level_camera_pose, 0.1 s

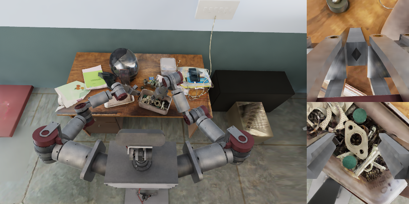R 54 1120 667, -9 96 25, 94 0 33, 54. L -99 1209 778, 37 84 40, 73 0 -69, 0. Camera 1234, 1 87 50, 100 -2 0
R513780417491596525594500533054 L475802444537584540573500431000

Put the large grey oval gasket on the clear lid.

R513782417491596525594500533054 L475802444539584538570500428014
